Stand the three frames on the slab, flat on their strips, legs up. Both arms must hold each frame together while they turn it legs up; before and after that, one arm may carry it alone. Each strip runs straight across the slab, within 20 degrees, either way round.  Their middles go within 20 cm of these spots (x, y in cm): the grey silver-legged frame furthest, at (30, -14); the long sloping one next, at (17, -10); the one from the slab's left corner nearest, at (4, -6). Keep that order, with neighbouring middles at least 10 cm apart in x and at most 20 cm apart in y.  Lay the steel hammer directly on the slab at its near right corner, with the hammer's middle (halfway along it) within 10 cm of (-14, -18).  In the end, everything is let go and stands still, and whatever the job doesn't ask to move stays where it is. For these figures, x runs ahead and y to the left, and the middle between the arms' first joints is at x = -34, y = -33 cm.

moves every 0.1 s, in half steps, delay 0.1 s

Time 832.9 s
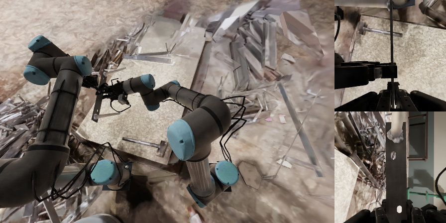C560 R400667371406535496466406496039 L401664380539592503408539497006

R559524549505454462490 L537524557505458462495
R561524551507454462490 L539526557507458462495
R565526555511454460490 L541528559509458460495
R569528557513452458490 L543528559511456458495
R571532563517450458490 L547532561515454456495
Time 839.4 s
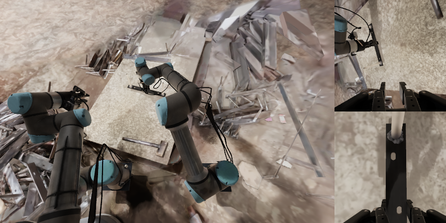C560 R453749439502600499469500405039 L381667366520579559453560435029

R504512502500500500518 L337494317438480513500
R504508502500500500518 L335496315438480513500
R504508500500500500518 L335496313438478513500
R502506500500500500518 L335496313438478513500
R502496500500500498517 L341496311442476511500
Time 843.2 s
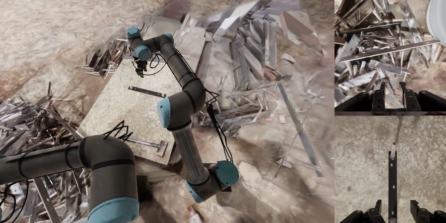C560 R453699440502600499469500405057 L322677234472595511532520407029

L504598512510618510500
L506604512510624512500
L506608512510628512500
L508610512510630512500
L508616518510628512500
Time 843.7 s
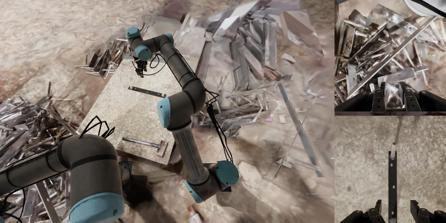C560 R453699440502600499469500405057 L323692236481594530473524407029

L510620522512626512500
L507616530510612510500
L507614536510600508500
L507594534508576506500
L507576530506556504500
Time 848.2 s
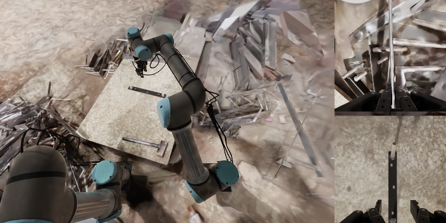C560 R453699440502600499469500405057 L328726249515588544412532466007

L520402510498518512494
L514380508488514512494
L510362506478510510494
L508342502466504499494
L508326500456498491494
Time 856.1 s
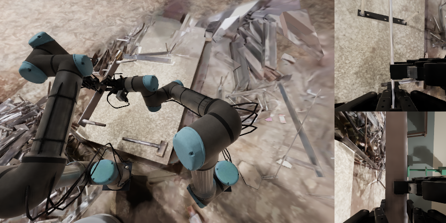C560 R407658380409536520465407507042 L407659372537593495590463478007

R565534555495450446490 L575534567493454442494
R565536555499448446490 L575534565497452444494
R565536555501446446490 L575532565499452442494
R563538555505446446490 L575532563503450444494
R561538555507444446490 L575532561505450444494
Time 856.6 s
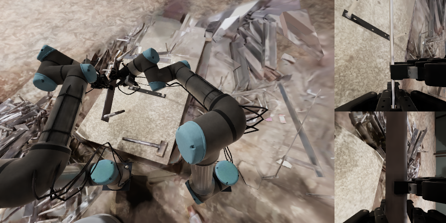C560 R417664390421562497439421496042 L418665382563578504578437501007

R559538553509446448490 L571530557509450448494
R555536553511448450490 L569528553511452450494
R551534549513452454490 L565524547513454454494
R549534545513454458490 L561522545513456456494
R545532543515458462490 L557520541515458460494
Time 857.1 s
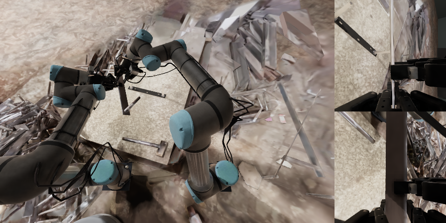C560 R425670399443581483424441474042 L429670391577558526556419515007

R545532541515460464490 L555518541515460462494
R543532541517460466490 L553516541519460462494
R543532541519460466490 L553516543519458464494
R545532541521458468490 L553516545523456464494
R547534543523456468490 L551516545525456464494
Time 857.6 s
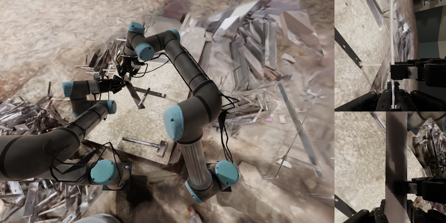C560 R431674405463591480422458453042 L437674399578541547536409519007

R549534545525452466490 L553516549529452462494
R551536549529448466490 L555516553531450461494
R553534551531448467490 L555518555533448463494
R553534549533448467490 L553518557533446465494
R547530543531452471490 L547516551531452471494
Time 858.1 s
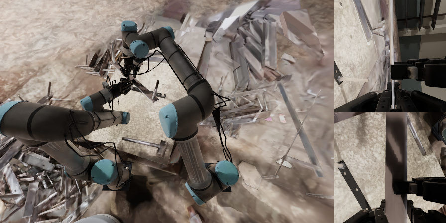C560 R439678412484598487432479430042 L446678407569520570515402512007

R541526537528458474490 L539514547528456474494
R532522525520468478490 L529510537522466482494
R524516516516476484490 L521506530518474486494
R516510508510486488490 L512500520512484492494
R510506502506492492490 L506498514508490494494
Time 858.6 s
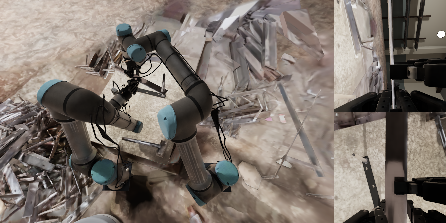C560 R444682417497600499446497416042 L452681413554503584503400501007

R506504500502496496490 L502496508504494496494
R502502496 L498494506
R502502496 L498494504
R500502496 L496494504
R500502496 L496494504
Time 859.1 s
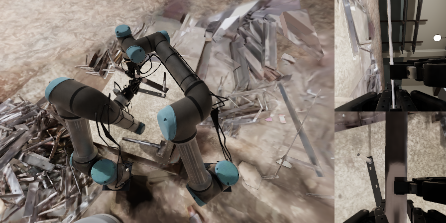C560 R445682418500600501448500415042 L453681414552500586501400500007

R500502496 L496494504
R500502496 L496494504
R500502494 L496494504
R500502494 L496496504
R500502494 L496496504
R500502494 L496496504
R500502494 L496496502502498500514
R500502494 L496496502502498500514
R500502494 L494496498502498500514
R500502494 L490496494502498500514
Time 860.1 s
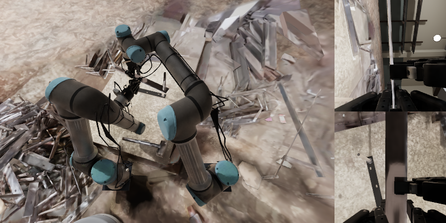C560 R445682418500600501448500415042 L453681415551500586501400499008

L484498478500500500510
L475500462
L457498439498500504500
L441496421498502510500
L422492411492504522500
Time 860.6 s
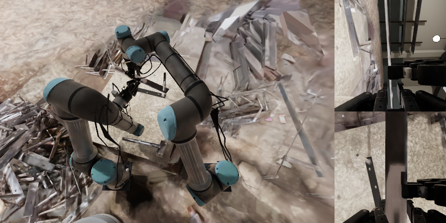C560 R445683417500600500448500415042 L450681410551500586501400499020

L408488406487506534500
R496506494500498500490 L398486412481508546500
R492514488500496500490 L391484418477508556500
R481536470500490500490 L387482428475510562500
R469556451500486500490 L387482434473510566500
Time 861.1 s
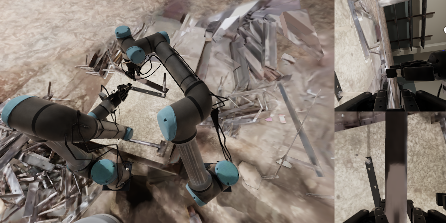C560 R445684417500600500449500414042 L436679398552516584520402506020

R455580431500480500490 L387480438473512568500
R445598415500476500490 L389478440471512568500
R442618409500474500490 L387474440471512572500
R442632407500474500490 L385474438471512574500
R451650423500478500490 L375470434469514577500
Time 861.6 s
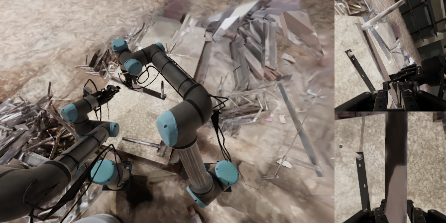C560 R438696407500600500457500409042 L420676390546545577553417517020

R463666437500482500490 L367470432467516583500
R475686458500488500490 L355470429465524585500
R486704474500494500490 L347470427464532589500
R492706486 L343474431467548585500
R496700492 L341476435467562579500
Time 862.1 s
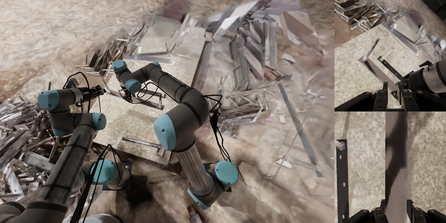C560 R432721398500600500465500406042 L400672381526573563585451521020

R500674494 L347482443467576567500
R500648496 L351488451467588559500
R502612496 L353494457467598551500
R500584498 L353496459465606545500
R500558498 L351498461465612543500
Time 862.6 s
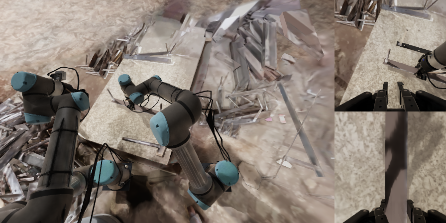C560 R432745398500600500465500406042 L377670373517590541599487489020

R500538498 L349500463463614541500
R500524498 L343504461465618543500
R500516498 L339508461467622543500
R500512498500500498516 L337522459477622542500
R500508498500500498516 L337536459487622540500
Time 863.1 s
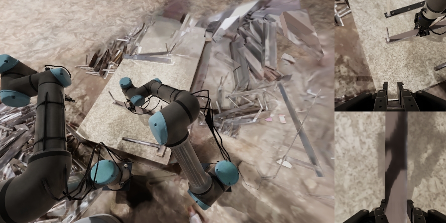C560 R432750398500600500465500406042 L354670368511598515576502435020

R500506500500500500516 L343558459503618532500
R502502500500500500516 L349576457516614524500
R502492500500500500515 L355594457528608518500
R502482500 L363606456536606513500
R502450500 L367612456540604507500
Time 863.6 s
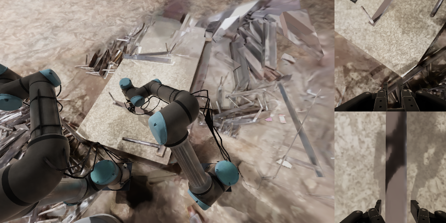C560 R432751397500600500465500406058 L331679362503599514524513404020

R502418500 L369616454544602505500
R500368502 L371620456544602505500
R500334502 L371624456546602503500
R500302502 L387636466542592503500
R500280500 L402648478540584503500
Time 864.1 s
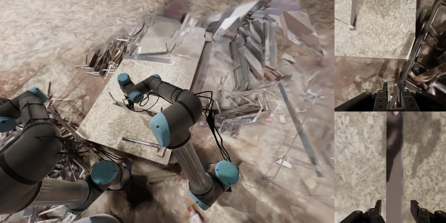C560 R432738397500600500465500406058 L311697356513594531472534410020

R502280500 L430648495530562503500
R502284498 L458646509522546502500
R502322498 L480622516514528502500
R502360498 L496598516508516500500
R502406498 L502566512504508500500
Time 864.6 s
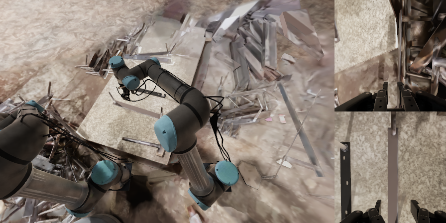C560 R432708398500600500465500406058 L301717356523589539446545429020

R502442498 L502540508
R502466500 L502522504
R502480500 L502512502
R502486500 L502506500
R502490500 L502504500
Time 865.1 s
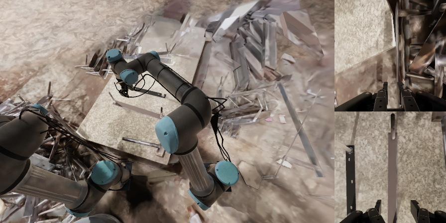C560 R432700397500600500465500406058 L301724357524589540444546431020

R502492500
R502494500
hold
hold
hold
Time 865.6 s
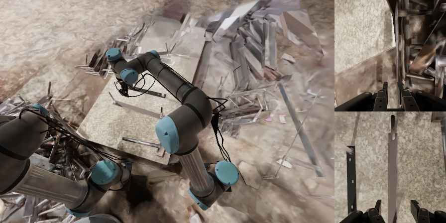C560 R432698397500600500465500406058 L301724357524588540444546431020

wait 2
L500510502
L500522502
L502550508
L504574512
L508588516
L510596518
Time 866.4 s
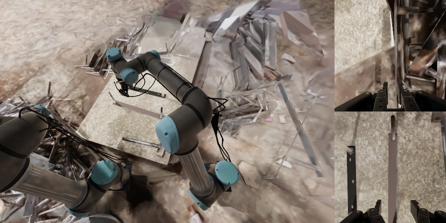C560 R432698397500600500465500406058 L302729358524588540444546431020

L512590520
L512580522
L512568520
L512558520
L510544516
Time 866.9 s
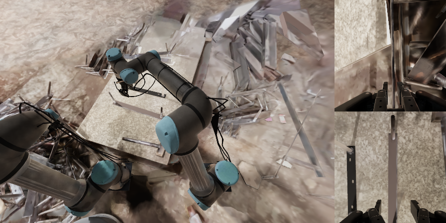C560 R432698397500600500465500406058 L303742361524588540444546431020

L508532512
L504522508498500500494
L502514504498500500494
L500508502498500500489
L500504502498500500489
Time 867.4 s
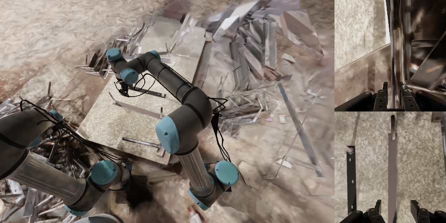C560 R432699397500600500465500406058 L304746363524589539444546431019

L500502502500500500483
L498500502500500500486
L498500502500500500489
L498500500500500500491
L500498500500500500494
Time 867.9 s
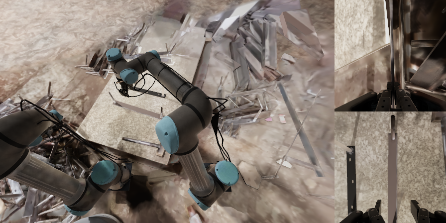C560 R432699397500600500465500406058 L304747363524589539444546431006

L500498500500500500494
L500496502502498498494
L500494502
L498488506506496494494
L498482510510496492494
L496476514510494490494
L494472518510492488494
L490468524508490488494
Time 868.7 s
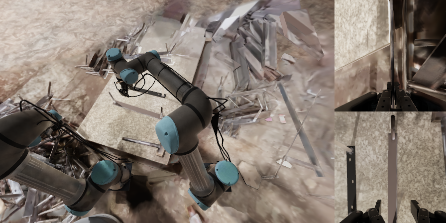C560 R432699397500600500465500406058 L304745364526587542447549431006

L486468528504488488494
L479470534498486492494
L475472538494484494494
L471476540490482496494
L469480543486482498494
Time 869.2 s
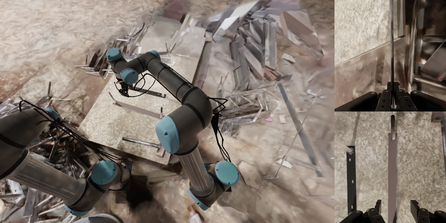C560 R432699397500600500465500406058 L302741368528585545454553429006

L469484543486478500494
L469486545486476500494
L473486546486472498494
L477486546488470498494
L483484544492470496494
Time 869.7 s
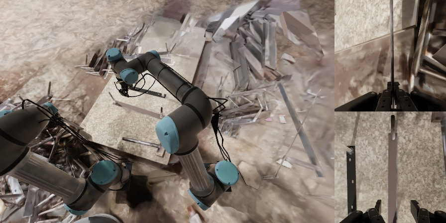C560 R432699397500600500465500406058 L297739375524588541463547420006

L489482542494468496494
L495474540494468498494
L501470538494468500494
L509460534494470502494
L515452532494470506494
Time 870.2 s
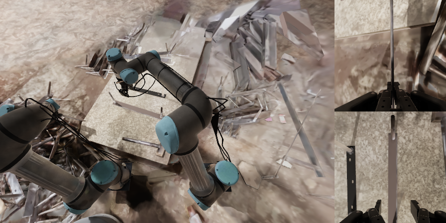C560 R432699397500600500465500406058 L296737381519589541478544413006

L528448524496472504494
L536446519500474500494
R504496496500504504500 L546444515504476496494
R510492492500510508500 L554444511508478492494
R526480482500524520500 L560442515512482492494
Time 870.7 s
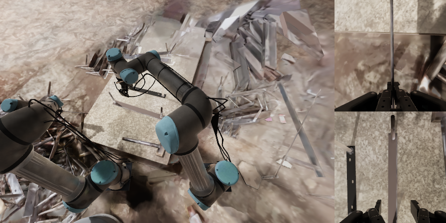C560 R432699397500600500465500406058 L300730385513590541490543410006

R540470475501536530500 L566440517514484492494
R563456459501554544500 L566438529514488496494
R579444449501568556500 L565436539514490498494
R591434440501578564500 L561436557512494502494
R599430436501584570500 L557436573510498506494
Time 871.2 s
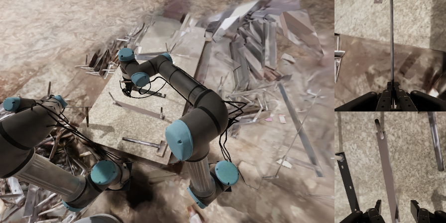C560 R439694393483598503447493416058 L309721388512587548499548412006

R603426432501590574500 L548434589508500510494
R607424428503592576500 L542430603508502512494
R599424426501590580500 L534414609506502510494
R591424422499586582500 L530398613506500508494
R563430417496574588500 L536374595502498508494
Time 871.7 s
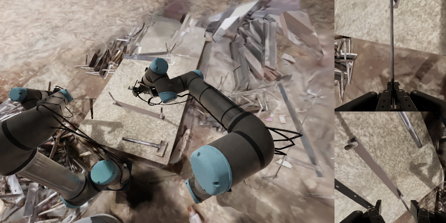C560 R454682383452585519422467447058 L317712401508586551497551414006

R538434411494562592500 L543354577500494508494
R506442408494546592500 L555334551498492508494
R480448406494532594500 L565320531496488508494
R462454409496522590500 L582322495496476506494
R452458411499514586500 L597330464496466506494
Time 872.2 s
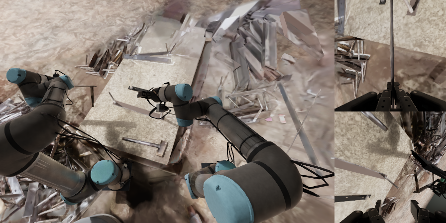C560 R458673371426556537433431472058 L324691412503586550498550414006

R448464413499508582500 L615344426496454504494
R445466415499506578500 L628358396498444502494
R445468415499504578500 L636372374498436500494
R445468415499504578500 L640380362498432500494
R444468413499504582500 L643384356500428498494
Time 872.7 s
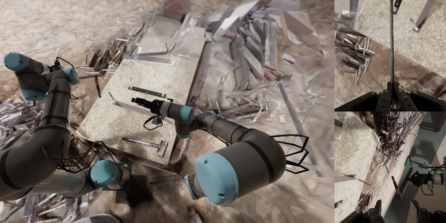C560 R450666359412521542467409476058 L341668402490588547518548414006

R442466411499506586500 L643386354500428500494
R436464411498506588500 L641386354500428500494
R430458411500506592500 L639388354500428500494
R417450427500506588500 L632390358500430500494
R407442442499504582500 L630388360502432500494
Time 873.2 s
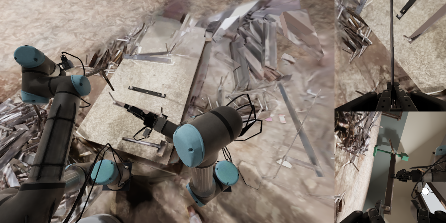C560 R440661347413482545507403476058 L363651381474589539549546426006

R405442470499502564500 L622392366502434500494
R404442492499502548500 L618396370502438502494
R420454507499502530500 L596414394502448502494
R434462515500500518500 L576430413502458502494
R456476515498500508500 L547452441502472502494
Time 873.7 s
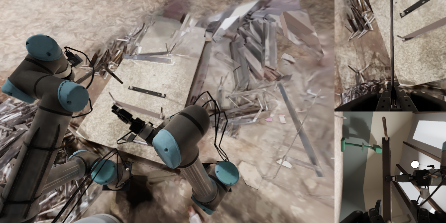C560 R426652343423456547537410475058 L383636362464589528571546446006

R474486512 L527470464502484500494
R486494508 L512482480502492500494
R494498504 L504490490
L502494496
L500498498
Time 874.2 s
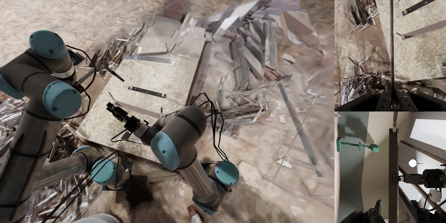C560 R422650344424454547539411476058 L387631356461589525575546453006

hold
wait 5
R490494506
R480486512
R453468529
R431452543
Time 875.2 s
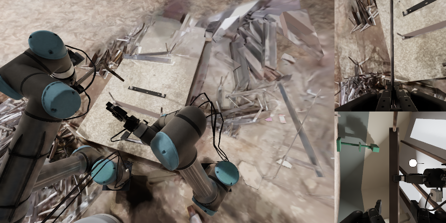C560 R421649345425454547539411476058 L387631356461589525575547453006

R405436558
R387424570
R383422574
R385424572
R395432566
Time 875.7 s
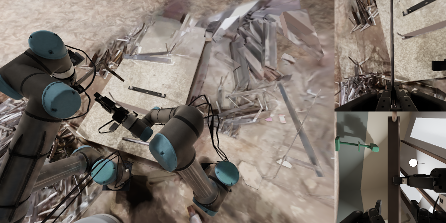C560 R407640354425454547539411476058 L387631356461589525575547453006

R407440558
R423452549
R437462539
R456474527
R468482519
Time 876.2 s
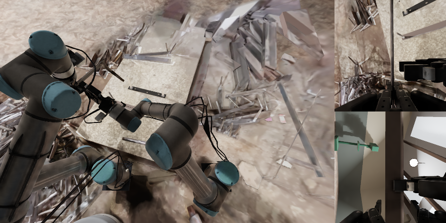C560 R394631362425454547539411476058 L387631356461589525575547453006

R480490512500502498489
R488496508500502498489
R492498504500502500460
R496500504500500500460
R500504506498498498460 L504502504498498498494
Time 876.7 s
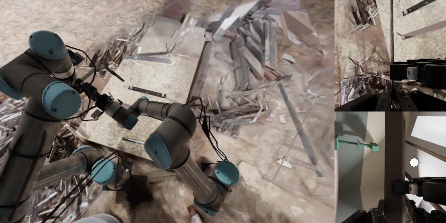C560 R391629364425454547539411476048 L387631356461589525575546453006

R504508508496498494460 L506504506496498494494
R516514516492494486460 L516514516492496486494
R524524522488492478460 L526522526488494478494
R537536537481488468460 L537532541483488466494
R547546545477484460490 L547542553479484456494
